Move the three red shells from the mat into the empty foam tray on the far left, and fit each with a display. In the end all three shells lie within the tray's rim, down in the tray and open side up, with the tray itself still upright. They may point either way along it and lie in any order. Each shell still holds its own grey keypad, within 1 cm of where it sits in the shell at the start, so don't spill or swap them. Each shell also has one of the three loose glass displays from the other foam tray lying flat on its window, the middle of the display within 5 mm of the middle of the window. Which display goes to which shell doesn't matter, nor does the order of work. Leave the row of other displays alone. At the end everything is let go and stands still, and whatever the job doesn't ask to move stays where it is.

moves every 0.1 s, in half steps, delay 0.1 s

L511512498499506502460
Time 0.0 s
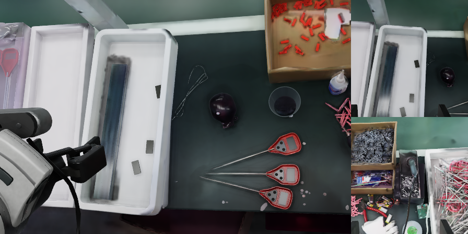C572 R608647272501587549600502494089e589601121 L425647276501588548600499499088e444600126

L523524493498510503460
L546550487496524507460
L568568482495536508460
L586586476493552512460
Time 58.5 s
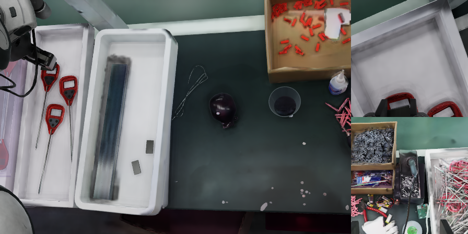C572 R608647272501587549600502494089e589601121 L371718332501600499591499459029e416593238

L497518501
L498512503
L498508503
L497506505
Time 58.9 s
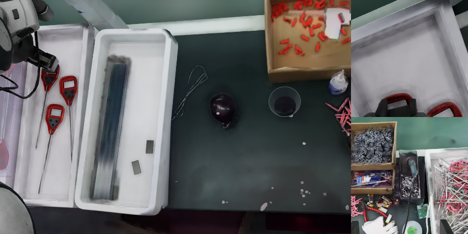C572 R608647272501587549600502494089e589601121 L371719332501600498591498459029e416594239

L497506505
L497506505
L497506505
L498506503
L499504502
hold
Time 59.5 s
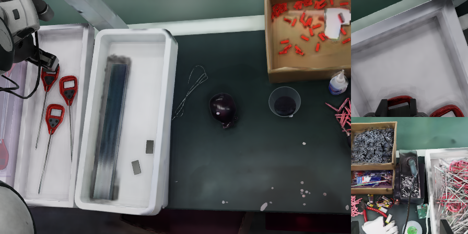C572 R608647272501587549600502494089e589601121 L371720333501600500591499459029e416594239

hold
hold
hold
hold
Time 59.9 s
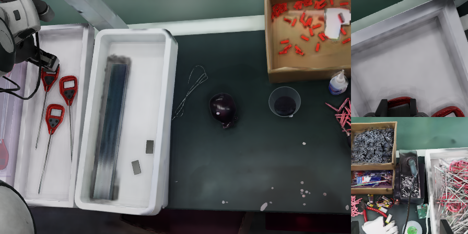C572 R608647272501587549600502494089e589601121 L371720333500600500591500459029e416594239

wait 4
L501498498500500500514
L501498498500500500507
L501498498500500500507
hold
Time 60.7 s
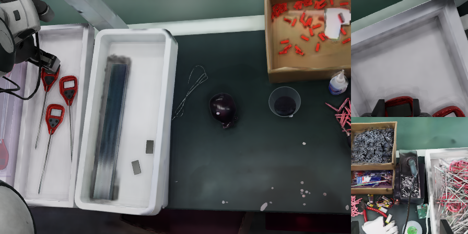C572 R608647272501587549600502494089e589601121 L371720333500600500591500459038e416594239

L501482498
L501468498
L502436497499484502500
L504410493497468501500
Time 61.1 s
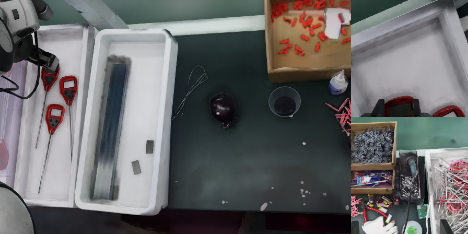C572 R608647272501587549600502494089e589601121 L370718333500600501592501460036e417592237

L520402480497448498505
L531402470497434498505
L547428456495426497500
L560454443495424497500
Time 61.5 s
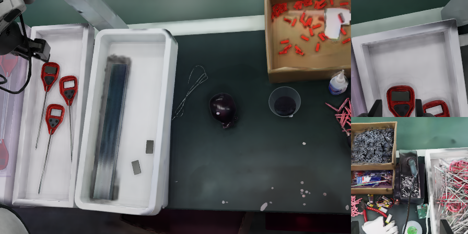C572 R608647272501587549600502494089e589601121 L373704332499600502599501488041e420588232

L566480437495422497500
L567496436495422497500
L563502438497422498500
L558502442498420499500
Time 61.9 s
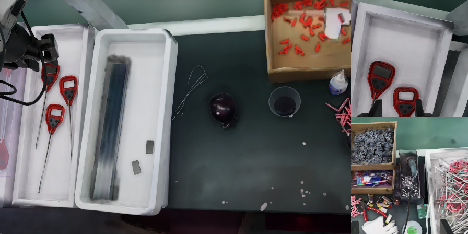C572 R608647272501587549600502494089e589601121 L381702325500600500598500522041e424583226

L555502447500420500500
L553500451502420501500
L554498452502422501500
L556498453502422501500
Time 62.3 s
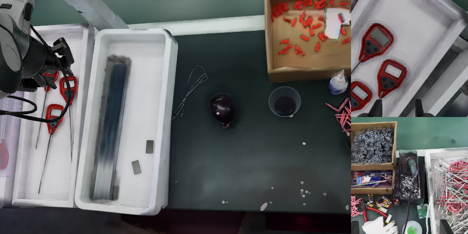C572 R608647272501587549600502494089e589601121 L389703318501600499581500558041e427580221

L556498453501422503500
L556498453502422504500
L558498449502422504500
L558498447501422506500
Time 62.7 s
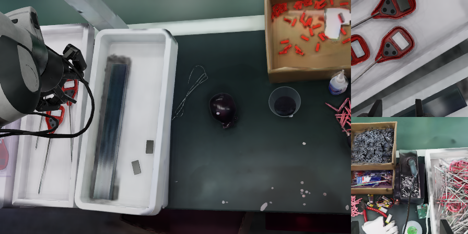C572 R608647272501587549600502494089e589601121 L400705310502600499548500588041e430577213

L568498437501422506500
L576498429501422506500
L593498417503446507500
L606498408503470507500
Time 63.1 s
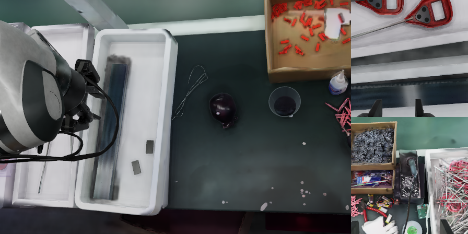C572 R608647272501587549600502494089e589601121 L410707302503600498515501599041e432574206

L601496412505488508500
L591494420505496508500
L565492442505498508500
L545490460505500508500
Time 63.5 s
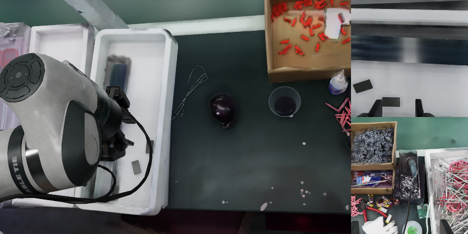C572 R608647272501587549600502494089e589601121 L428709287503600497506502600041e435572193

L519488481506500506500
L504488498506500506500
L496488507506500506500
L494488513505500508500
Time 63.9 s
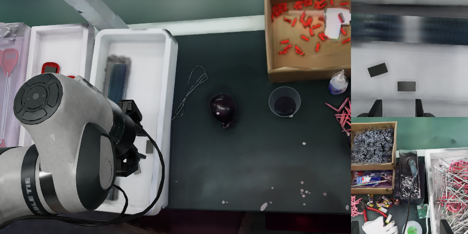C572 R608647272501587549600502494089e589601121 L431708283503600498506501600041e436572188

L494488513503500507500
L493490515503500507500
L494490513503500507500
L494492510
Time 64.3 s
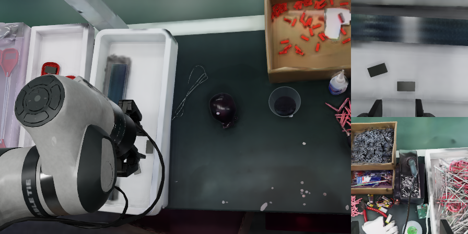C572 R608647272501587549600502494089e589601121 L431708283501600500506500600041e436572187

L495494508
L494496506
L493498503
L494500501
